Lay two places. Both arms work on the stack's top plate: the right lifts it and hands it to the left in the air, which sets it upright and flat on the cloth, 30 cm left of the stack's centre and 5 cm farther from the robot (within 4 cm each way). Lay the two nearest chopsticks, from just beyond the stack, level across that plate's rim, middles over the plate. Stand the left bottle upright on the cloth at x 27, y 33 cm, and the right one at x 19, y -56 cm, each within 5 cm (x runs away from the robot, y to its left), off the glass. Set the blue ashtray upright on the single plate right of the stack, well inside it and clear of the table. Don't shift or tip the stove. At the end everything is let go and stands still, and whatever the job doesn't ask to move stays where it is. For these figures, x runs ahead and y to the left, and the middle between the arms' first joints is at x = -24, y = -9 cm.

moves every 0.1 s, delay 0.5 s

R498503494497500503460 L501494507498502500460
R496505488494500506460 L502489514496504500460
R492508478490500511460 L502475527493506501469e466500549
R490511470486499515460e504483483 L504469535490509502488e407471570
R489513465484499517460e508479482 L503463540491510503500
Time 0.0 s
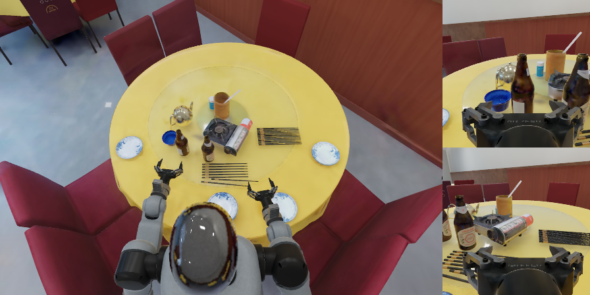C559 R546790381481524595598501519102e574767222 L430792410513526596599504485102e418784251

R489513464483499517463 L500472538488510504500e385408584
R488514463483500518477 L497479530490507504500e425420566
R489513463483500518490e511477486 L492484524493504504500e459441545
R489514462482500518500e520475489 L496495512496502502500
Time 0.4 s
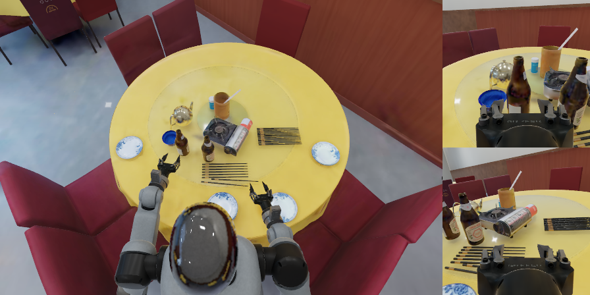C559 R543795373475534591596520518050e573763218 L433783419522535591597501476062e402778267

R489516462482499517500 L497501504
R488517466483499518500 L499503499e490484502
R489519469483499518500e517487500 Le488479503
R490524477482500517500e526495509 L498500500
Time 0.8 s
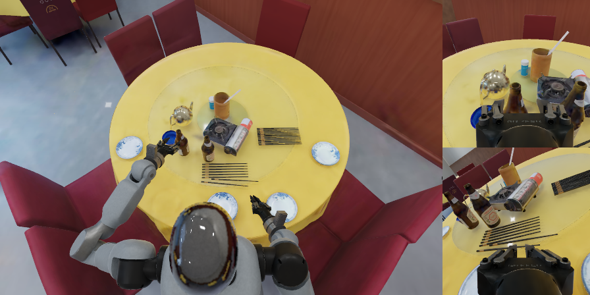C559 R537800359465545582588547512014e573757212 L434774431530546583594500466061e371757291

R489529482482499516500
R487529492484499516500 Le490481503
R489530498485499515500e536509533 Le487475504
R492525501489499511500e534506531 L497500500
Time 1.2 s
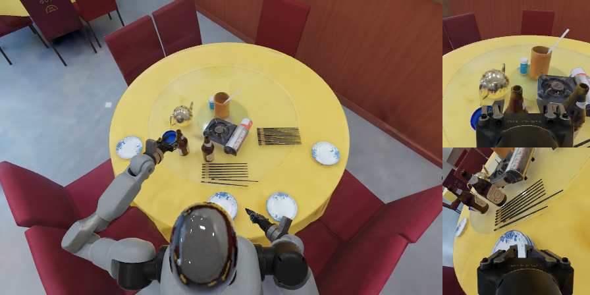C559 R531807345449552569570571498013e578750209 L434773433531548582594500465061e367748296

R496521501492499506500
R497511500496499503500
R499504501e507499506 Le493486502
Re507497504 Le494487502
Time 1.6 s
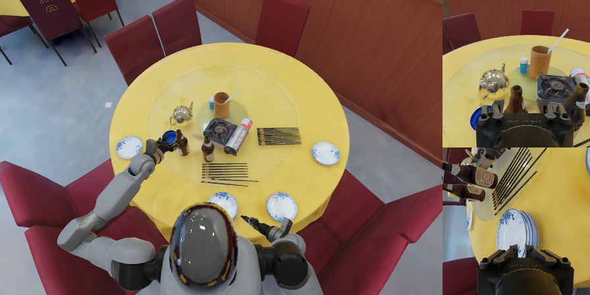C559 R524818339434551555547585477013e588752216 L434773433531548582594500465061e365744297

L498499501
hold
hold
hold
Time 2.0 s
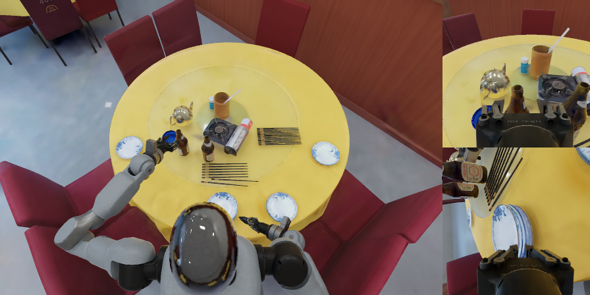C559 R523823339430550551542586472013e594754222 L434774432531549582594500465061e363742297

hold
hold
hold
hold
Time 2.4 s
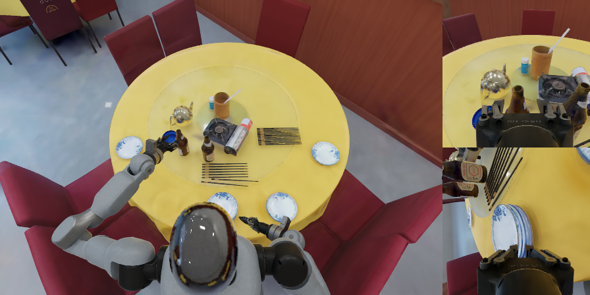C559 R523823339430550551542586472013e596753223 L434773432531548582594500465061e362740298

R498501501
R495502502
R495502502e518493512
R494502502e524490516
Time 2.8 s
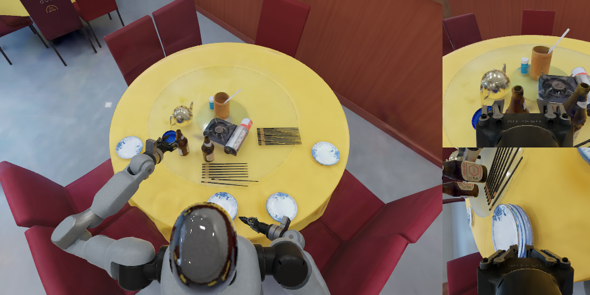C559 R523823339430550551542586472013e596753224 L434773433531548582594500465061e362739298

R494503499
R494502500
R495503502e517494515
R494503503e521493520
R495504500
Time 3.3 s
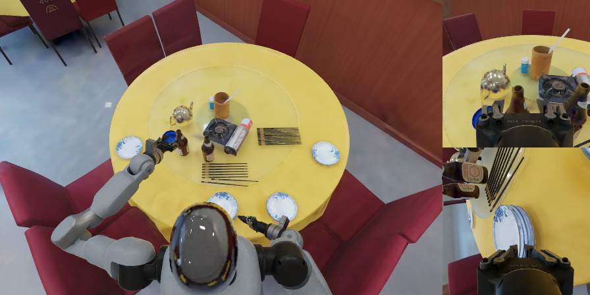C559 R522823341430550552541587472013e599753226 L434773433531548582594500465061e362739298

R495504501
R495504503e511498514
R495504503e514496517
R495504501
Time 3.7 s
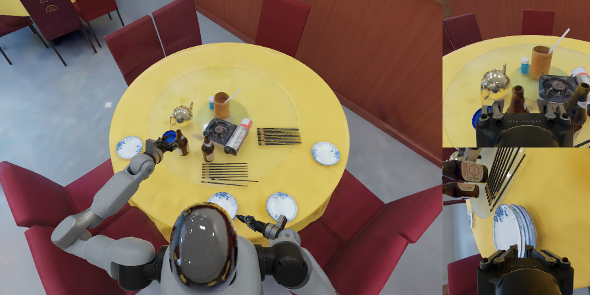C559 R519824342430550551541587472013e604751231 L434773433531548582594500465061e362739298

R495503502
R496503502
R495503503e505501509
R494504503e505501511
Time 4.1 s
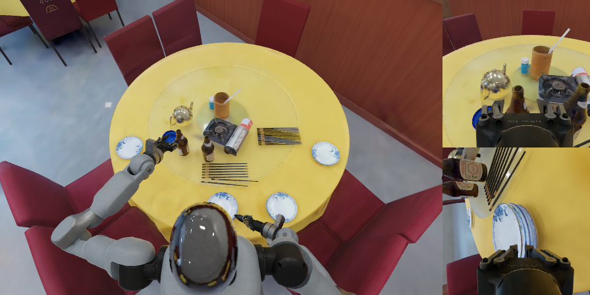C559 R517825343430550551542587472013e608751235 L434773433531548582594500465061e362739298

R496503502
R498502500
hold
hold
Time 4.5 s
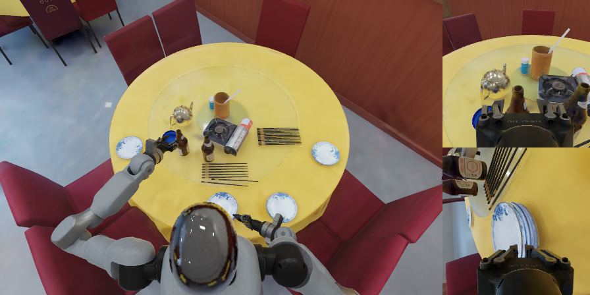C559 R515826344430550551542587472013e610752238 L434773433531548582594500465061e362739298

hold
hold
R500501500500500500487 L502505506
R500501500500500500488 L503510512
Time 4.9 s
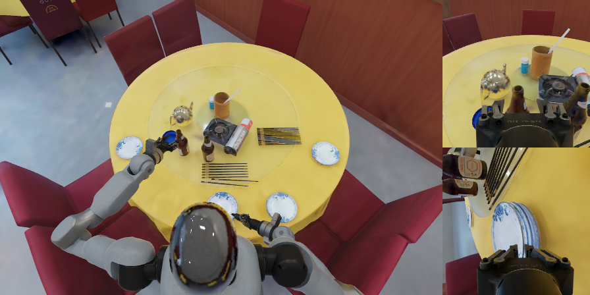C559 R514827345430550551542587472013e611752241 L434773433531548582594500465061e363739298

R500500500500500500494 L506518520
L505522525e510504521
Re506496506 L505522524e509500521
Re507496507 L504519522
L505514516
L504510512
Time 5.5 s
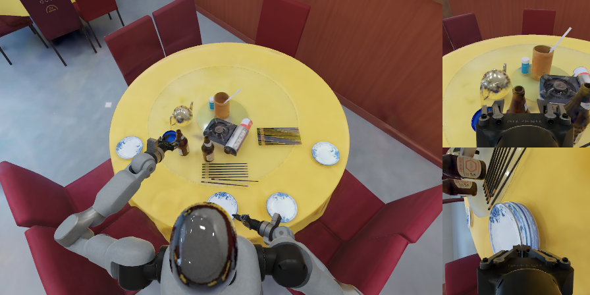C559 R514828344430550551542586472003e611752241 L434776436530548582594501465061e364741301

L502504507500500500460
L502501503500500500460e499495504
L502500501501500500460e498495502
L500500500501500501466
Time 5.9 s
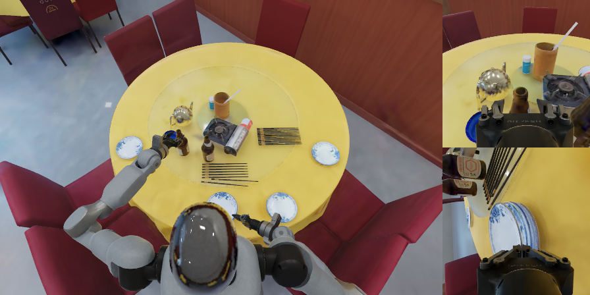C559 R514828344430550551542586472003e612751242 L437784445530548582594500465061e368743308

L500500499500500501466
L500500499500500500466
hold
hold
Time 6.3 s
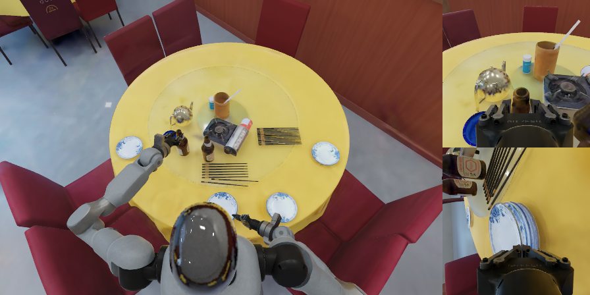C559 R514828344430550551542586472003e612751242 L438785447530548582594500465036e370743310

hold
hold
R499490503 L499489498
R498480506 L497479497
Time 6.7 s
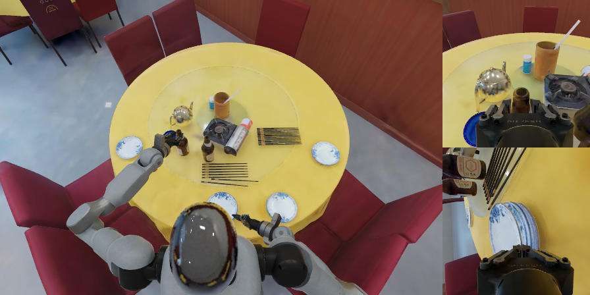C559 R514828344430550551542586472003e612751243 L437785447530548582594501465036e370743311

R487467517 L483470488501499500490
R477460526501498500498 L471464479502498500490
R461464535502496501498 L458478469502496500490e470465462
R452474540503495502498 L457492462501496500490e472460456
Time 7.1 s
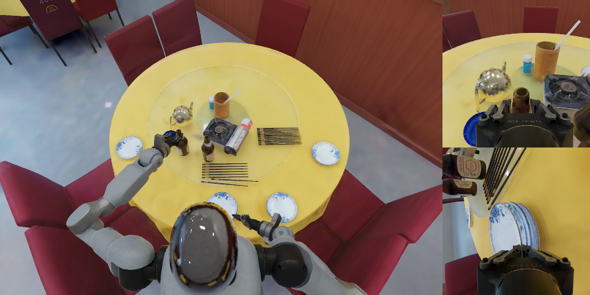C559 R514827344430551551542586472003e612751243 L437785447530548582594501465036e369742310

R450479539502496502498 L454500458500496501490
R455482538501497501498 L455499459501497500490
R465485528501497502498e481522541 L455496461501497500490
R475489520501498502498e491511532 L453497461501496500490
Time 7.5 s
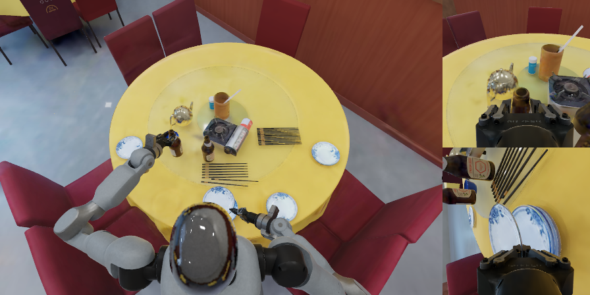C559 R509817351430553549544585471003e611755248 L427777440528549583595500468036e362735302

R489497510 L454498461501496500490
R496497504 L453501459500496500490
R499498502 L461513466500497500490
R499498502 L468525474500497501490
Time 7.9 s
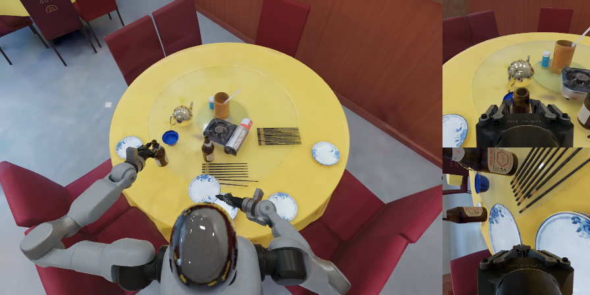C559 R491810366427551545545586474003e600771263 L407777423522549584597501474036e352716284

R499498501e506496506 L484530486
R499498501e507495506 L492527497
L500518503
L499514502
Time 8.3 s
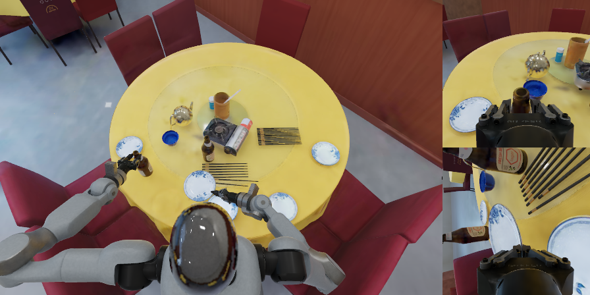C559 R487809369426551544544586475003e599773271 L384778406517548586598501481036e351694271

L498504503
L498501502
hold
hold
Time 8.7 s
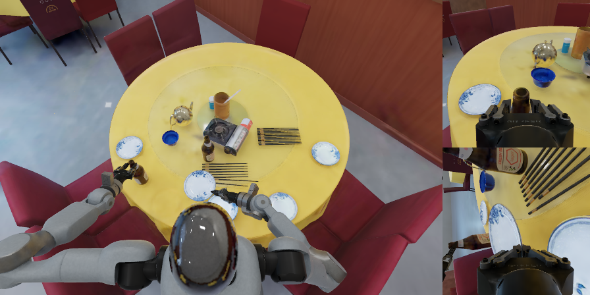C559 R487809369426551544544586475003e600772272 L381789402515549586598501482036e351693271

hold
hold
hold
hold
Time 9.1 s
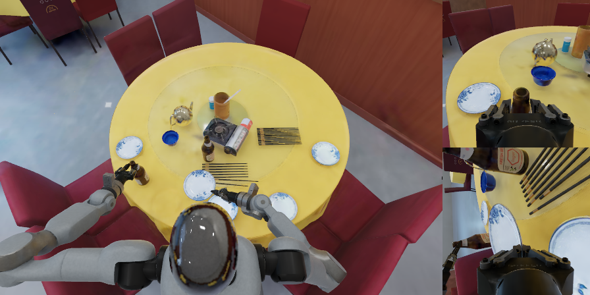C559 R487808370426550545544586476003e600772272 L381791402515548586598501482036e350695272

hold
L500500500500500500526
L500500500500500500526
L500500500500500500523
L502500499500500500507
hold
L502500499
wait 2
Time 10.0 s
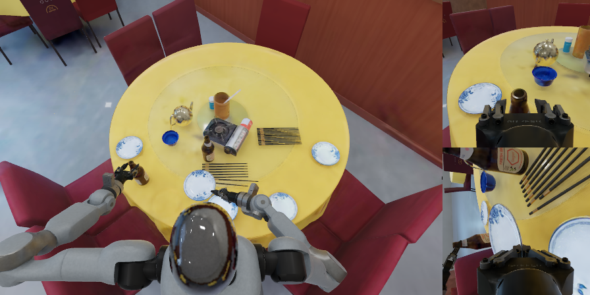C559 R487809370426550545544586476003e600772272 L380791403515548587598501482056e350695272

L500495492
L498490483
L501485470499500499466
L506483460499500497466
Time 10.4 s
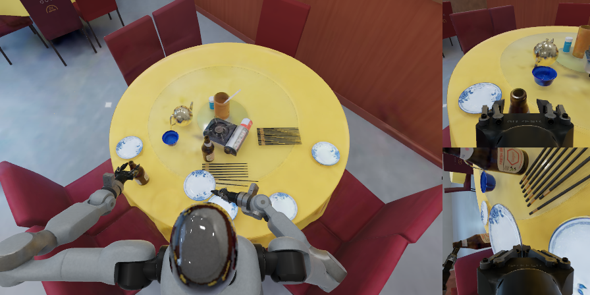C559 R487809370426550545544586476003e600772272 L380791403515548587598501482060e351693272

L524494463496497488476
L539506469493495479493
L549509474493495476500
L547510477493494477500
L550511478493494477500
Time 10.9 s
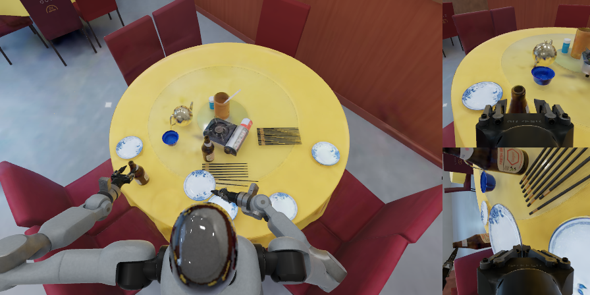C559 R487809370426550545544586476003e600772272 L380785392515547587599500483033e352685269

L551511478493494477500
L551511478493494476500
L550511477493494476500
L549512477493494477500
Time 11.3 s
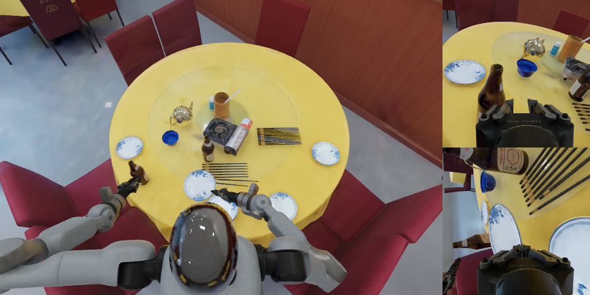C559 R487809370426550545544586476003e600772272 L394789381522551583595471492027e353680267

L549513477493494476500
L549512476492493476500
L548513476492493477500
L546511478493495478500
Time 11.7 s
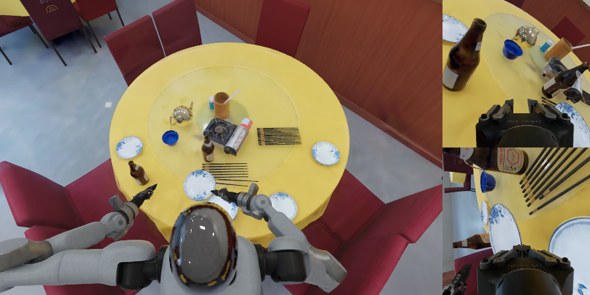C559 R487809370426550545544586476003e600772272 L414795371532551580580440506027e352685269

L541512479494495480500
L529509486495496486500
L520508489496497490500
L508503496499498495500
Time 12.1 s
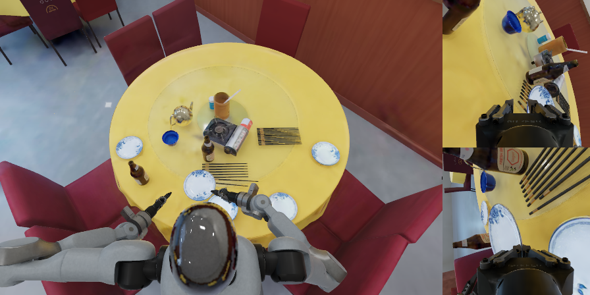C559 R487809370426550545544586476003e600772272 L435800361541547578554418521027e351695273

L502503498
hold
hold
hold
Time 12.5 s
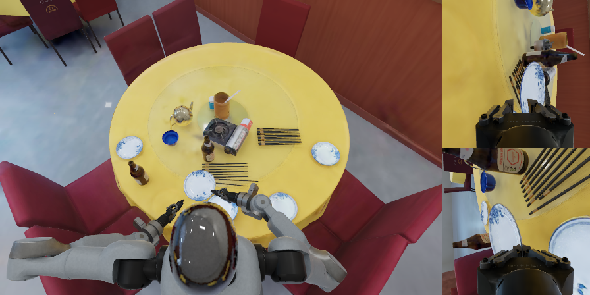C559 R487809370426550545544586476003e600772272 L450804353547542578530410531027e350707277

L504505508
L509509516
L512509522
L512510523
L509509519
L506506516
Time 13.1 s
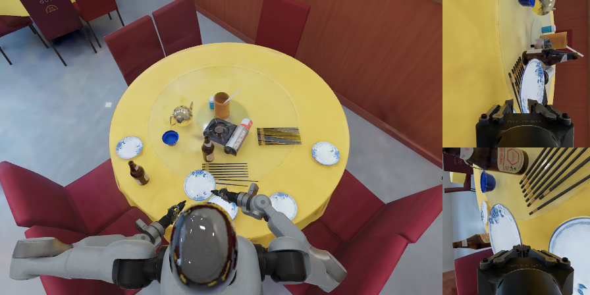C559 R487809370426550545544586476003e600772272 L453806353547542577527409532027e351712278

L503503509501500501474
L501500504501501500474
L499500501500500500485
L498501501
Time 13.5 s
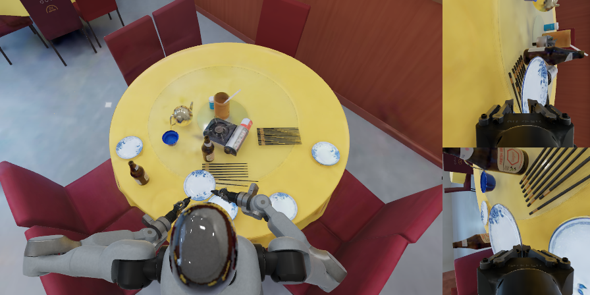C559 R487809370426550545544586476003e600772272 L458810360547542578527409532027e352720281

hold
L498501501
hold
hold
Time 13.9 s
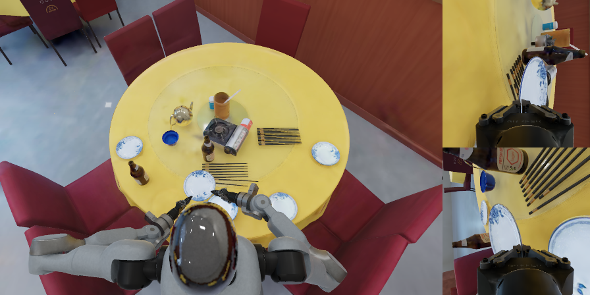C559 R487809369426551544544586475003e601772272 L459810362548541578527409531003e353723282

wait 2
R500500500500500500518
R500500500500500500518
R501502500500500499514
R501503499500500499505 L504496500
R501503499 L504496500
R500502498 L503497500
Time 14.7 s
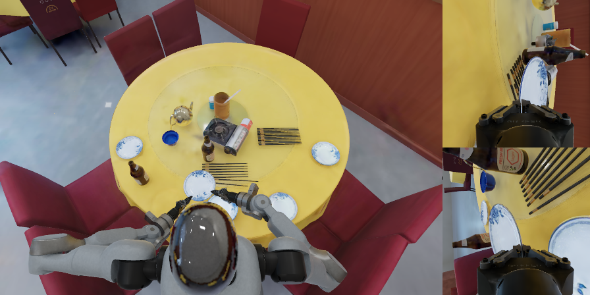C559 R487808370426550545544586476004e600772272 L459811362547542578527409532003e353723282

R500502498 L502498500
R508496495 L502499500
R516491491
R523489495504496498523 L491500497
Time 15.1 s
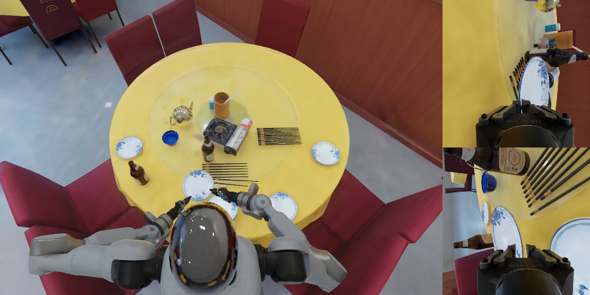C559 R487808370426550545544587476019e601772272 L458812363546542578528410533003e353723282

R525489498507491497523 L481500494
R522498509511486494516 L462507489498499501499
R517505518515483492505e520478534 L452512485496498501499
R516510523516482491500e518479540 L443521484496497503499
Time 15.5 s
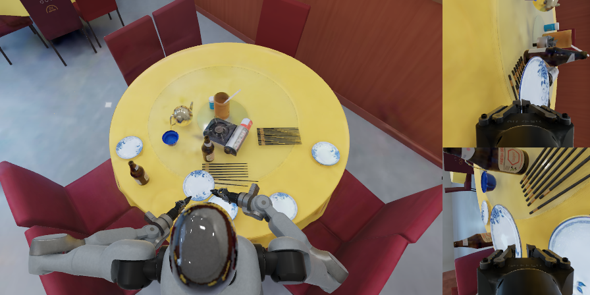C559 R488807368426550545544586476020e602771272 L458811363547542578527409532003e353722282

R517513521516481490500 L442526483496498502499
R515511522515481491500 L440530482496498502499
R514510521515482492500e512472543 L439530483496497503499
R516511522515482491500 L447534484496498502499
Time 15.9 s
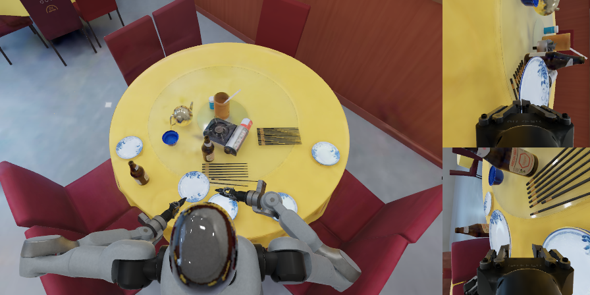C559 R496804369422549538551586495042e610763274 L449811360547542577526409533003e351715279

R517512521515481490500 L453537486497498502499
R515510522515481491500 L471536492498498502499
R515510522515482492500 L487533496
R511511520515482492500 L497523499
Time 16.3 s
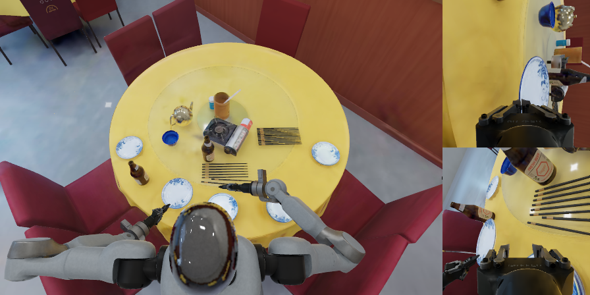C559 R501807378419551528558576530042e615756289 L428819354545546577526411538003e350706276

R509512519515482492500e495479534 L496517498
R506513516515481492500e494479533 L496509499
R508516513516481491500 L497505498
R503516510515481492500 L497504498
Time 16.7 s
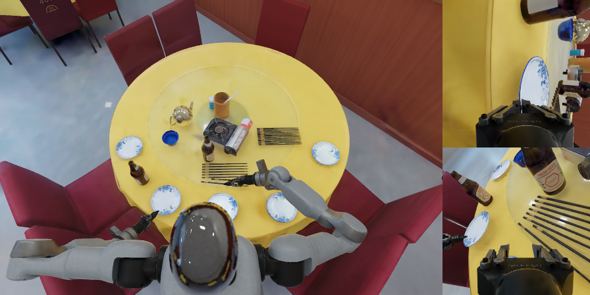C559 R508811387420557515552555565042e617746306 L414834350543549576527413541003e351709277

R500517508515481492500 L497504498
R497517506514483492500 L497503497
R496518503513484493500 L497503497
R496514501509488495500 L497503498
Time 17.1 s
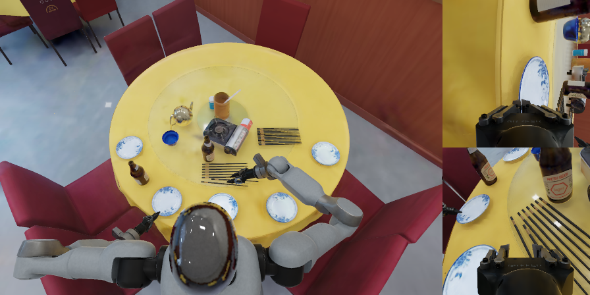C559 R510815393423564508538534586042e615741317 L414837350543549576527413541003e351714277

R498510500506492496500 L498503498
R499504501503496498500 L498503498
L498503498
L498503498
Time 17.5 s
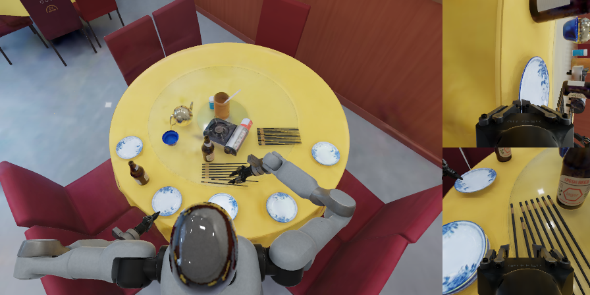C559 R509822397430571503516511598042e611739324 L414837350543548576527413540003e351714277

L498502498
L498502498
L498502498
L498502498
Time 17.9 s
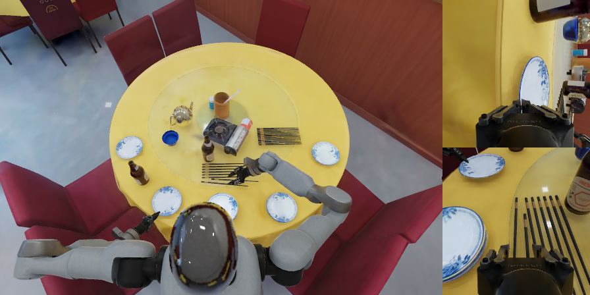C559 R508825397433574502506503600042e608739327 L414837350543548576527413540003e351714277

L498502498
R499503500 L498502498
R498506500 L498502498
R499506500 L498502498
R499507499 L498502498
R499507500 L498502498
R499506499 L498502498
R500506500 L498502499
R500507500 L498502498
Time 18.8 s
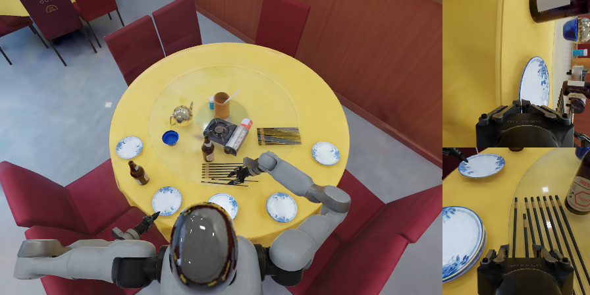C559 R507826397433574502506503600042e608739328 L414837350543548576527413540003e351714277

R500506500 L498502498
R500506500 L498502499
R500507500 L498502499
R500506499 L498502498
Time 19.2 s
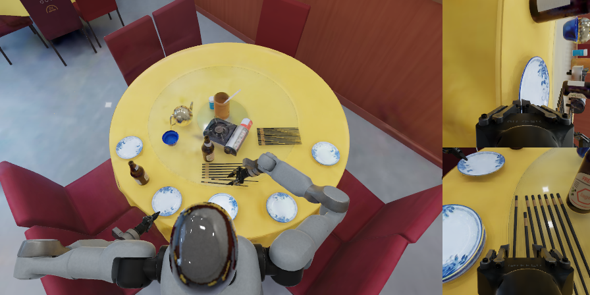C559 R507828397433574502506503600042e607740328 L414837350543548576527413540003e351714277

R501506500 L498502498
R501507500 L498502499
R501506500 L498502499
R501508499 L498502498
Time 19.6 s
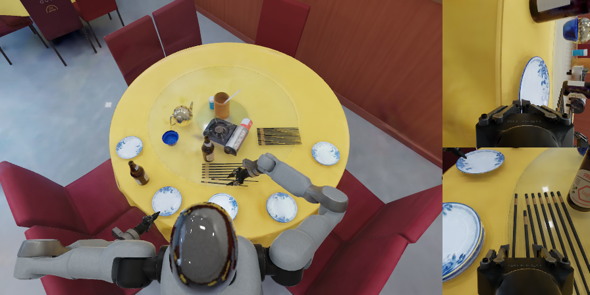C559 R507830397433574502506503600042e606741328 L414837350543548576527413540003e351714277

R500500500 L498502498
R500500500500500500500 L498502499
R500500500 L498502499
L498502498
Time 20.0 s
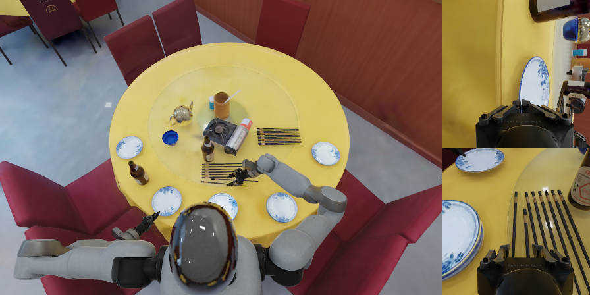C559 R507831397433574502505502600042e606742328 L414837350543548576527413540003e351714277

L498502499
L498502499
R501500499500500500460 L498502498499500500514
R500500499500500500460 L498502499499500500514
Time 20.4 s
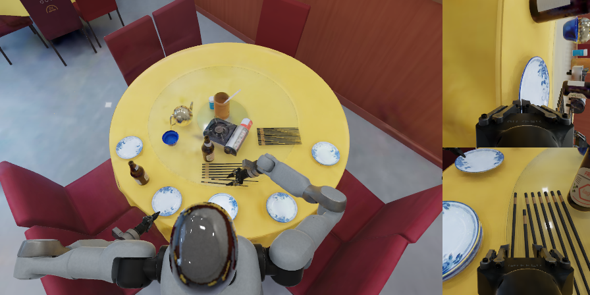C559 R506831398432574502505502600042e605742328 L414837350543548576527413540003e351714277

R500500500500500500469 L499502499499500500510
R500500500500500500488
R500500500500500500489
R500499500500500500489
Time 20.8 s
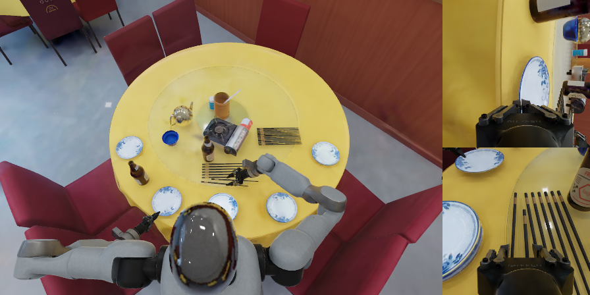C559 R506831398432574502505502600037e605742328 L414837350543549576527413541004e351714277

R500500500500500500489
hold
hold
R498489499 L496494494
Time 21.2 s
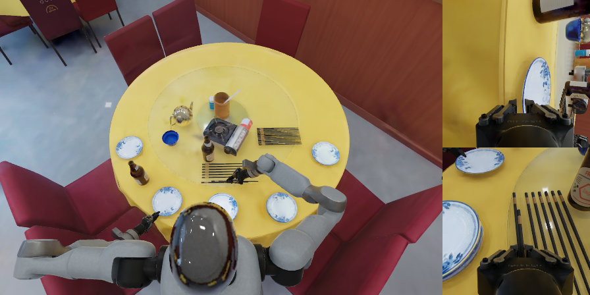C559 R506831398432574502505502600012e606742328 L413838349542550576527413542015e351713277

R495477498 L492489486
R478464494 L490482480
R464459489501498501490 L492476479
R446473481501494501490 L493468484502502503540
R436489478501493501490 L496463488503503506540
R432498474500493501490 L499471494506506513540
R434500474500494500490 L502482497508509519540
R434501474500494500490 L501486500509510520540
